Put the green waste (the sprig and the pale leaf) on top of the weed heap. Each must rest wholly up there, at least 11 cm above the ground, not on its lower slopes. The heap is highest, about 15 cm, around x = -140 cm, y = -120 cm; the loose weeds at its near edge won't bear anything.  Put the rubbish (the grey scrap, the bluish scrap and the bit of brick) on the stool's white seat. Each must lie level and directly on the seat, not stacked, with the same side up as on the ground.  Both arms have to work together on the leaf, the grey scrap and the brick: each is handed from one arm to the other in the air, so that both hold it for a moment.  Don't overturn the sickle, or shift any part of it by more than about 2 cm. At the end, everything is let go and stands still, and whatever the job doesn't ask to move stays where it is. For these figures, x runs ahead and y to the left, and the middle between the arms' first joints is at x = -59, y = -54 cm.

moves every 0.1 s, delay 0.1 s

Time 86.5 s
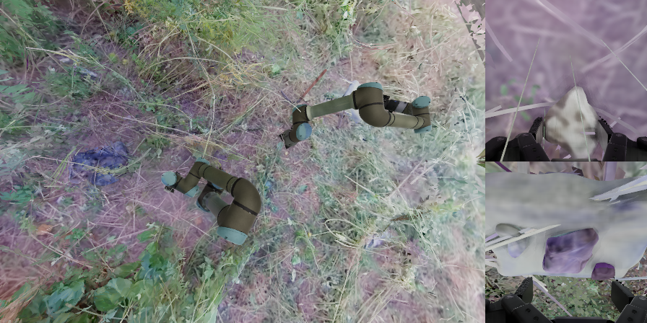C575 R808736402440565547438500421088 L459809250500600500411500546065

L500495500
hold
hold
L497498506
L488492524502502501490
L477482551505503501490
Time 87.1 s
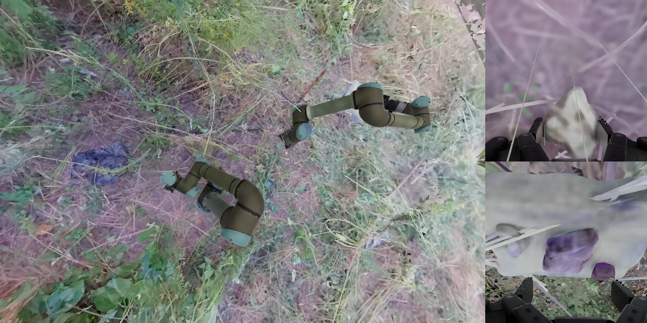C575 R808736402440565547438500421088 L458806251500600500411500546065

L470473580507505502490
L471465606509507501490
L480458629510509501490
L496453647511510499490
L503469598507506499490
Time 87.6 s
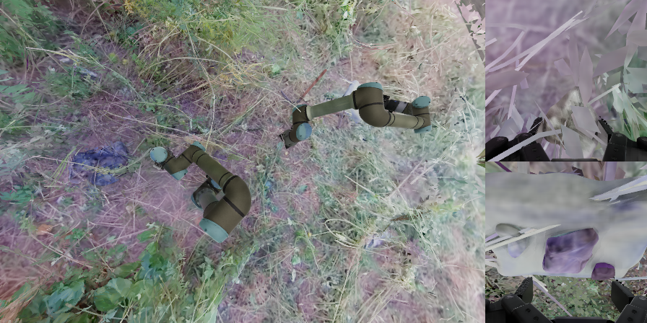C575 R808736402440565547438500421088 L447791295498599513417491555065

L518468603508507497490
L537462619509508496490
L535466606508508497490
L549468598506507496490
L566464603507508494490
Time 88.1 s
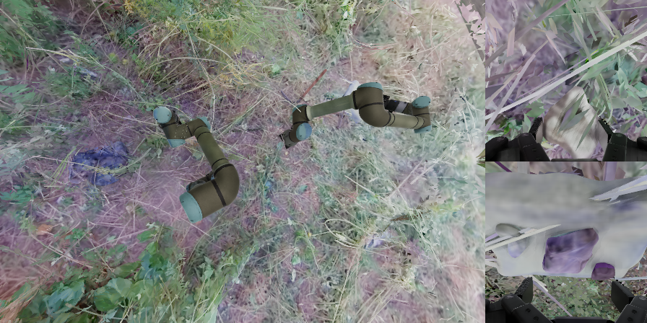C575 R808736402440565547438500421088 L458775345505597526423487563065

L560468591506508494490
L564472574505507494490
L573471571504507494490
L596464584505509492490
L577474557503507494490
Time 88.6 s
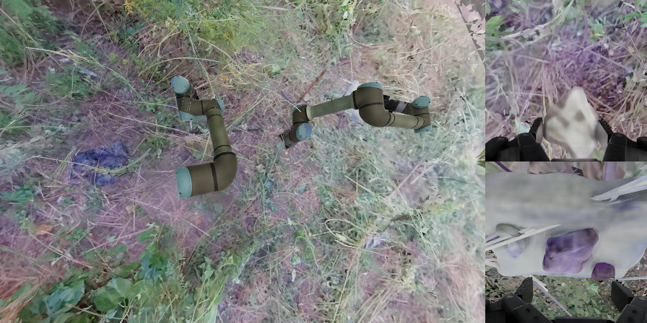C575 R808736402440565547438500421088 L490760385518593533430488571065

L549484533502504496490
L522493513
L505499503
hold
hold
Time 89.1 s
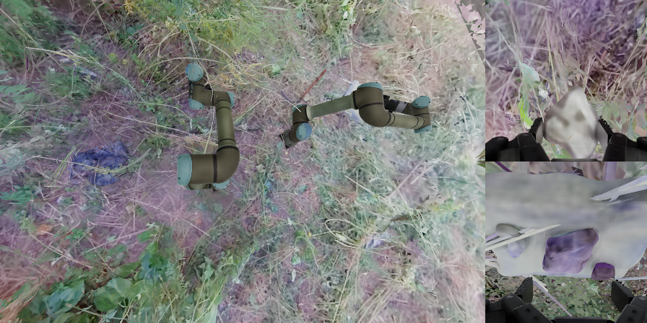C575 R808736402440565547438500421088 L506754397524591535433489574065

hold
L510497509500501499490
L536489530501503497490
L575478555502506494490
L612470571502509492490
L640467572502511490490
L596479544501507493490
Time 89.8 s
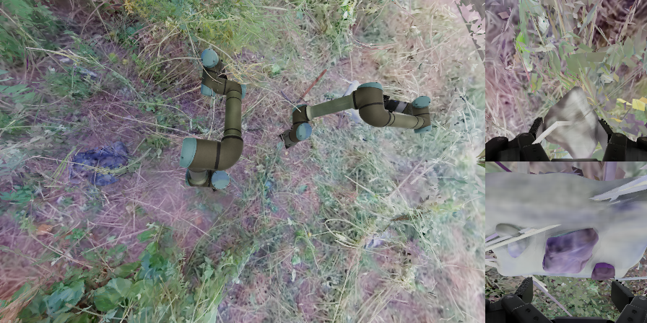C575 R808736402440565547438500421088 L536746417533588534439492579065

L601481534500507493490
L608481528499507492490
L632478529499509491490
L585488513499506494490
L539495504500503498490
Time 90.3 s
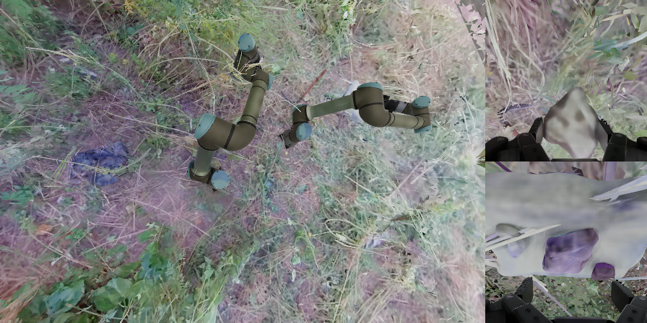C575 R808736402440565547438500421088 L587736433548582530449500586065

L509500500
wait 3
R497499506
R488498521498499502500
R473496542495499505500
R456494562491499507500
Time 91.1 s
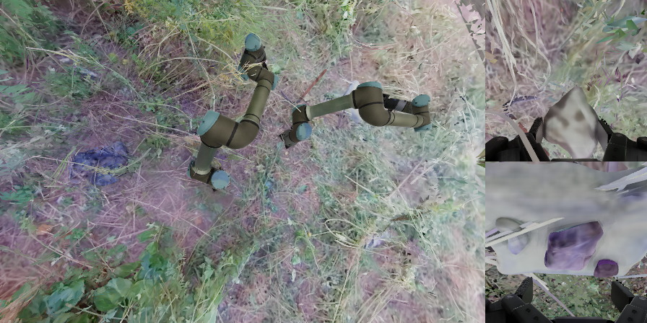C575 R806735407439564546439498421088 L593735434550582529450500587065

R439492575489499508500
R425492582487498508500
R412492583485497508500
R401491580484497508500
R393491573483498507500
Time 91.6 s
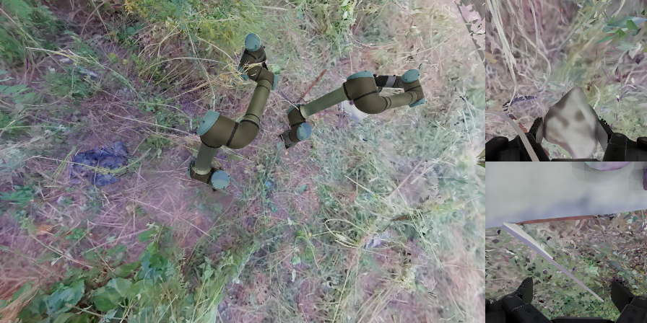C575 R774732441429564531443475422088 L593735434550582529450500587065

R391492562483498507500
R393493549484498505500
R402494537485497504500
R415494526487498503500
R435496517490498502500
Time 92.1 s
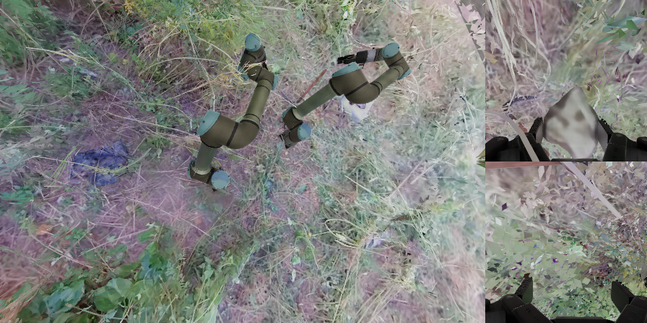C575 R726728465423563512449450430088 L593735434550582529450500587065

R459498509494499501500
R483500504
R496500501
hold
hold
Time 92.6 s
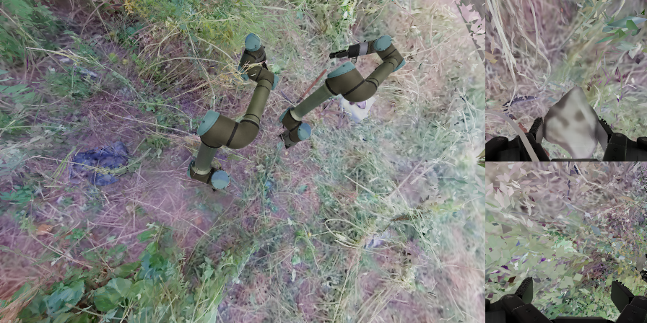C575 R712727469422562506451445433088 L593735434550582529450500587065

hold
R494500501
R477499504497500501500
R452498506493499501500
R428496507489498501500
R408495503486497501500
R394495497484497501500
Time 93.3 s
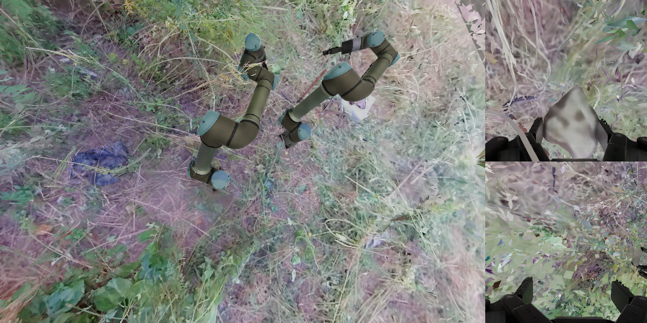C575 R693727471421562499452438438088 L593735434550582529450500587065

R384495488482497500500
R380495478481496498500
R381495467481496497500
R387496458481496496500
R398496453483496496500
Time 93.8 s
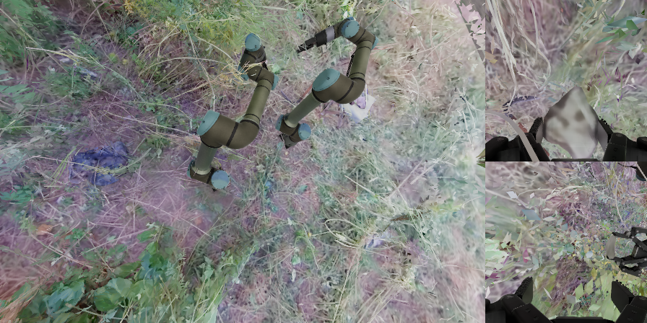C575 R641724461423559476454423456088 L593735434550582529450500587065

R412497452484496495500
R429498454487497496500
R447499462490498496500
R468499476494498498500
R486499490
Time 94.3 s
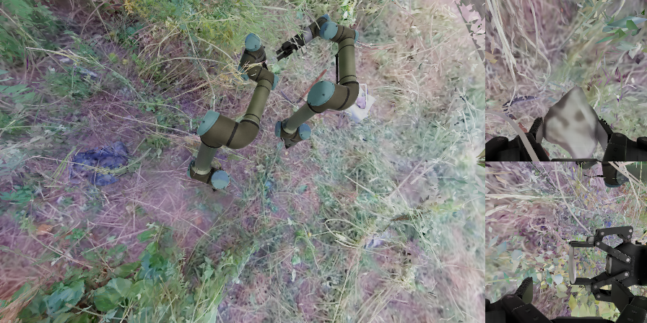C575 R606723442429557460451418471088 L593735434550582529450500587065

R497500498
hold
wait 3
R490510494
R471527482
R464534475
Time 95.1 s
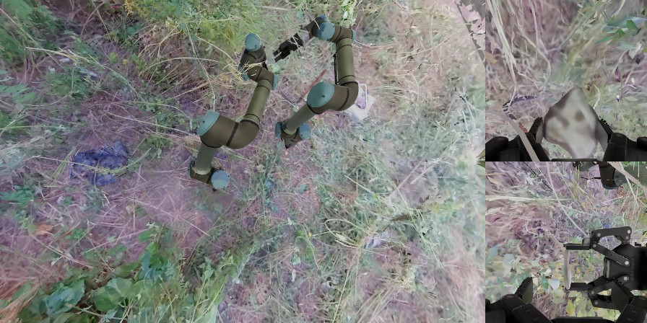C575 R602725439429557459450418472088 L593735434550582529450500587065

R476521482
R493506494
hold
hold
hold
R500499499501500500460
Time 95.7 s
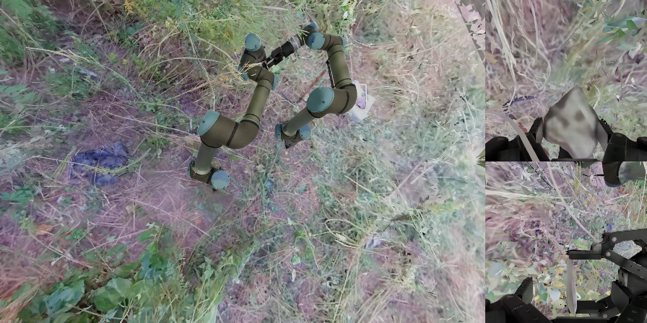C575 R594732434429557458451418472088 L593735434550582529450500587065

R500499499500500500460
R500500500500500500460
R500501500500500500460
R500500501500500500460
R500500500500500500460
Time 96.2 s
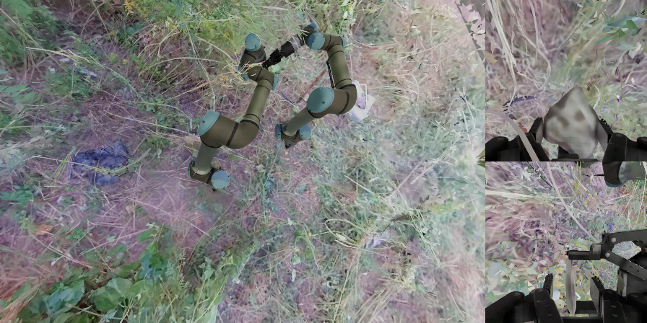C575 R594732434429557459451418471038 L593735434550582529450500587065

R500500500500500500471
R500500500500500500486
R500500500500500500493
R500500500500500500494
R500500500500500500494
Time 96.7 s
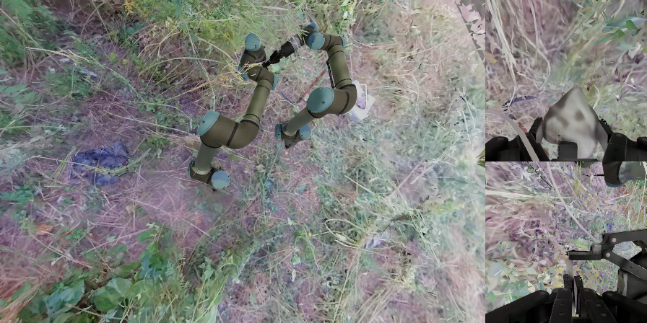C575 R594732434429557459451418471006 L593735434550582529450500587065

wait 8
L500500500500500500523
L500500500500500500523
L500499500500500500523
L500500500500500500514
L499499500
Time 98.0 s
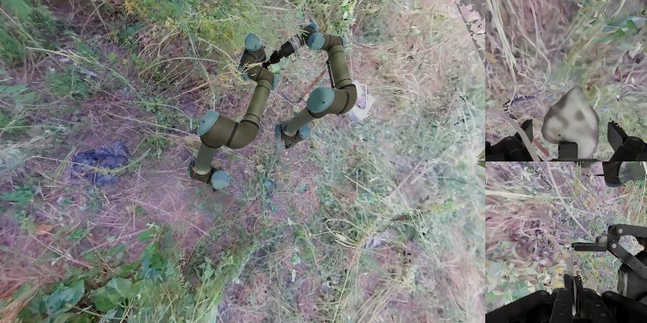C575 R594732434429557459451418471005 L593735433550582529450500587086

hold
L497494499
L494490497
L491486496
L491486495
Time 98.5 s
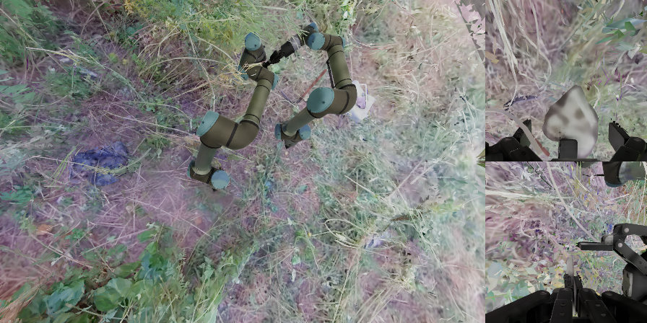C575 R594732434429557459451418471005 L592733433550582529450500587087

L491486496
L492485495
L494490498
L497495499
hold
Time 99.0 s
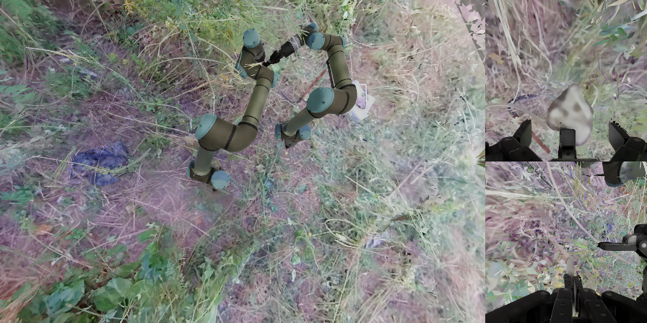C575 R594732434429557459451418471005 L589728431550582529450500587087

hold
hold
L489498499499498500500
L460492496499493501500
L418483489498486502500
L378476478498479502500
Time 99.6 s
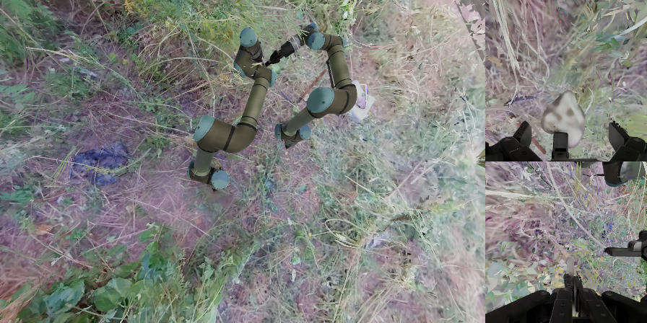C575 R594732434429557459451418471005 L580726430548582530446501584087

L350472461497473502500
L398482469498481502500
L391482453497478502500
L375484431496473502500
L390485438497476502500
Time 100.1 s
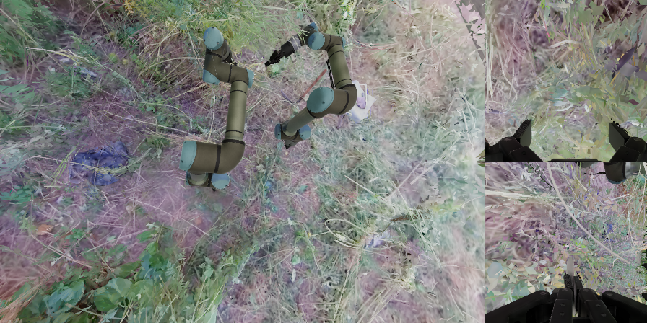C575 R594732434429557459451418471005 L526717414532585541420501560087

L400489426497476502500
L397494406496473502500
L410494415497476501500
L429498414497477501500
L434503403497475501500
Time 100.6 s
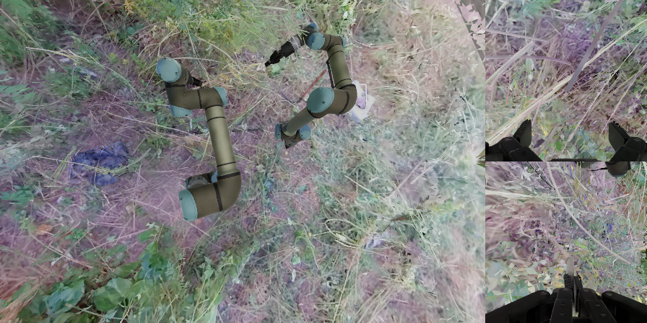C575 R594732434429557459451418471005 L479712377512588546403501524087

L443502415497479501500
L460505425498482501500
L468507427497482500500
L466509414497479501500
L482506448498488500500
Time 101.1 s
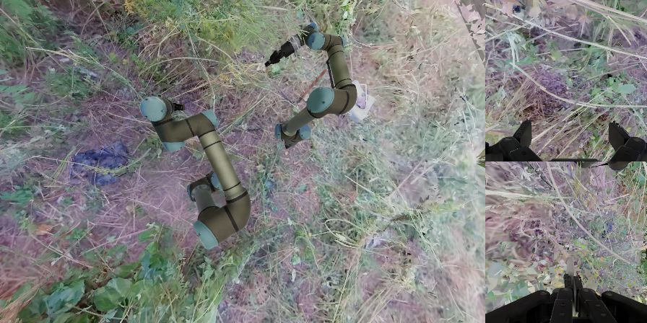C575 R594732434429557459451418471005 L456714338496590543400501490087

L493504477500495500500
L498501495
hold
hold
hold
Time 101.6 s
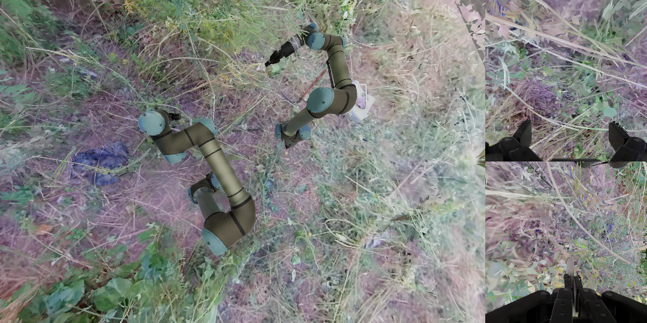C575 R594732434429557459450418472005 L453715328493590542401500483087

R503499502500501499495
R512497508500504499495
R527494517501508499495
R542490526501512500495
R556488530500516500495
R569485533500519500495
R581482533501523499495
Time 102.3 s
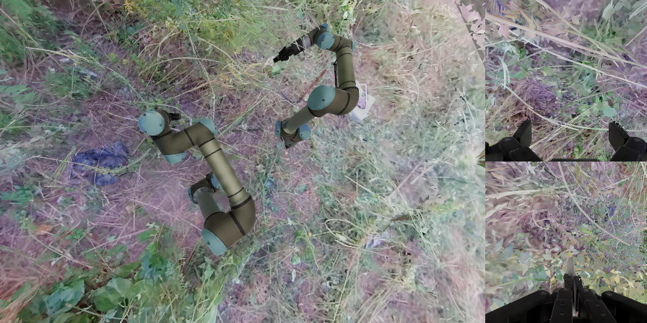C575 R611729443424558471446419480005 L453715329493590542402501483087

R591481531501525499495
R601480525500528499495
R608480517500529499495
R613478508500531498495
R614478498500531498495
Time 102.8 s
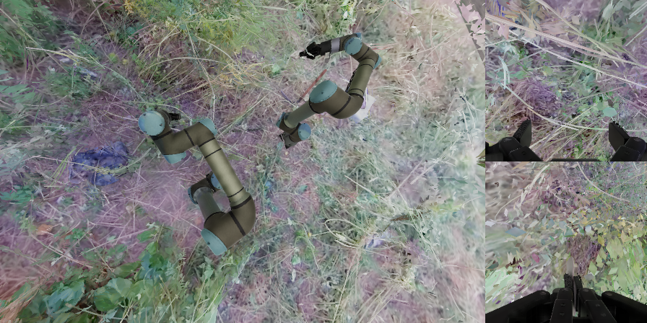C575 R656720455420559506441420504005 L453715329493590542402501483087

R614478488500532499495
R611478478500532499495
R606479468500532498495
R599480460499531498495
R590482454499530499495
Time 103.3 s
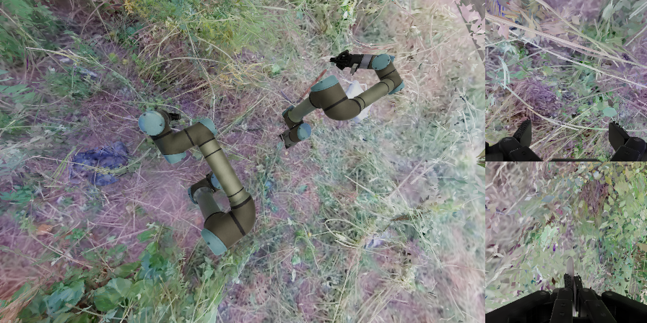C575 R707710447434561544448421533005 L453715329493590542402501483087

R580483451499529499495
R569484450500527499495
R559486451500525499495
R549489453500522500495
R539491458499519500495
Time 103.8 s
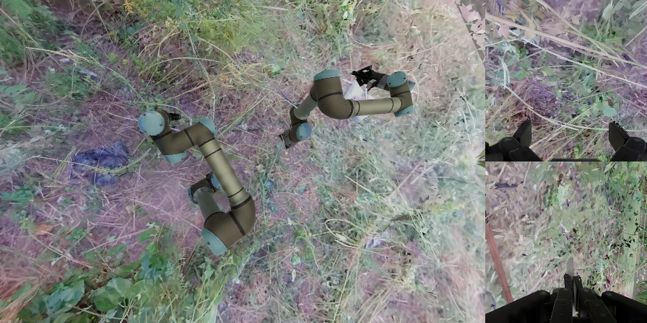C575 R741703425460563567466422553005 L453715329493590542402501483087

R529493465499515500495
R520494474499511499495
R512496484500507499495
R505498493
hold
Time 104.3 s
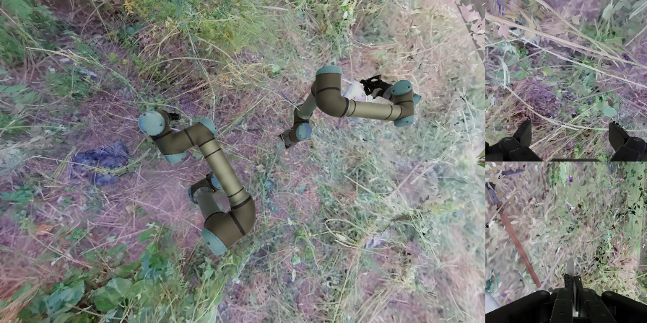C575 R752700412474564573477423559005 L453715329493590542402501483087

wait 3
R504501499
R517502495500503500495
R537505488499508500495
R558508478498513500495
R576511468498516500495
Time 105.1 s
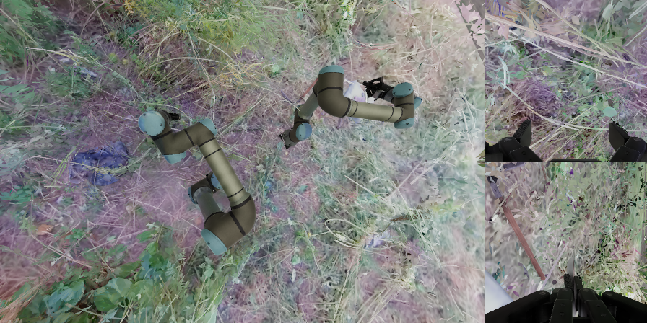C575 R760702409479564574481423561005 L453715329493590542402501483087

R590514457499519499495
R600517445499523499495
R606521431499526499495
R610524416499528499495
R610527402500529499495
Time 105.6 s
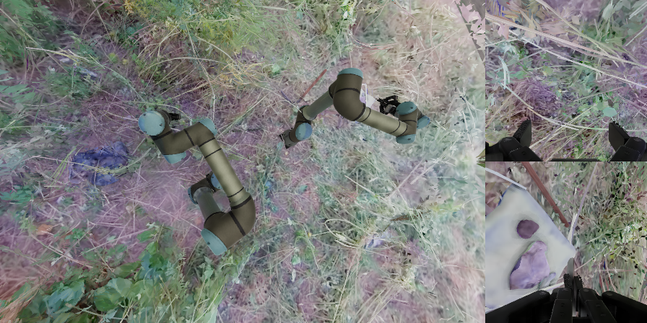C575 R803709385506566575502425566005 L453715329493590542402501483087

R605530388501530499495
R597533376502531499495
R559522418501520499495
R551524413502520499495
R551529395502523498495
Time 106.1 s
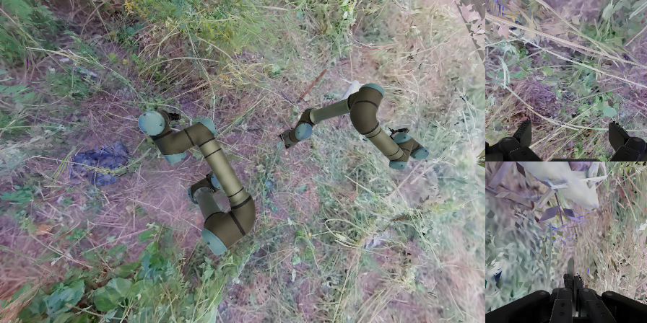C575 R844722340537564567527423558005 L453715329493590542402501483087

R543526407502520499495
R533526408502519498495
R529529394503521497495
R530541355504528496495
R517541364505526497495
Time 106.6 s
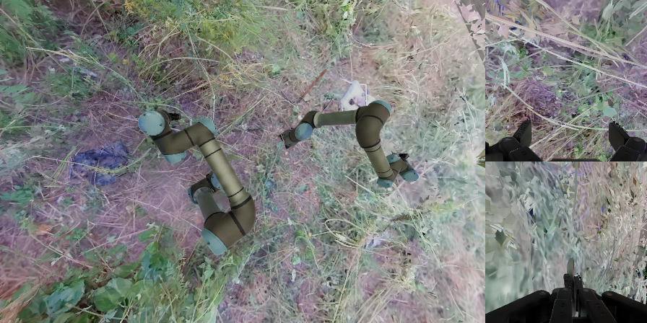C575 R862735291561560552543420542005 L453715329493590542402501483087

R505540373504524497495
R496538385504522496495
R490534400503519496495
R486531416504516496495
R486525433503513497495
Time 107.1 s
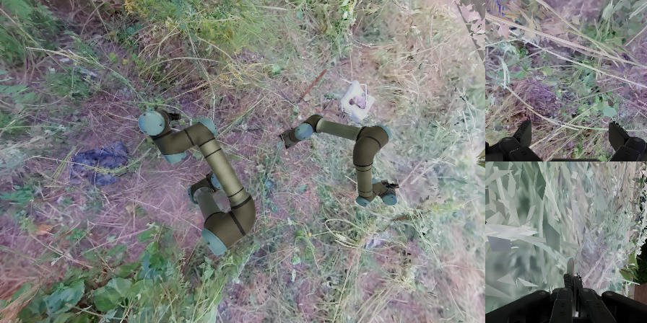C575 R863752237579553530549415520005 L453715329493590542402501483087

R488519451502509498495
R493511470501505499495
R497505487
R499501496
hold
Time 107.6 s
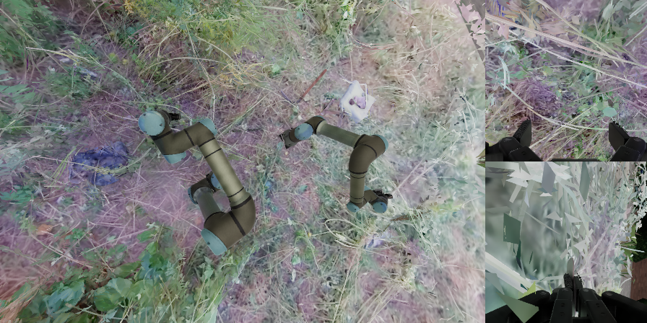C575 R859759220583550523549414513005 L453715329493590542402501483087

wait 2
R500506500
R500511500
R500515500
R500514500
R500512500
R500509500
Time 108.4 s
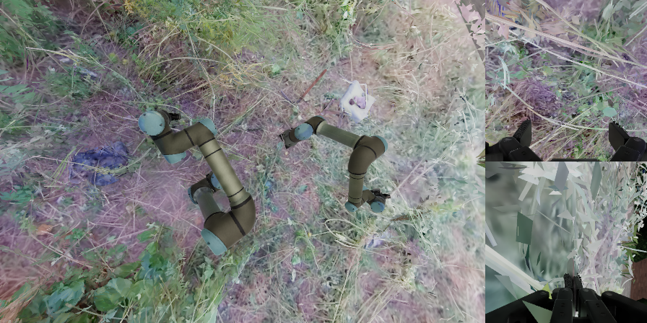C575 R858763220583550523549414513005 L453715329493590542402501483087

R500506500
R500503500
R500502500500500500522
R500501500500500500522
R500501500500500500521
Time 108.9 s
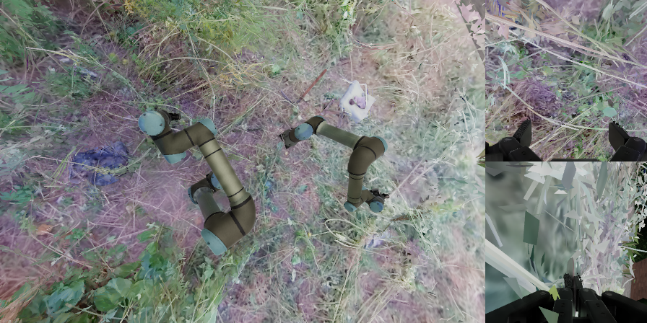C575 R859764220583550523549414513011 L453715329493590542402500483087

R500501500500500500509
hold
hold
R496498499
R492495498
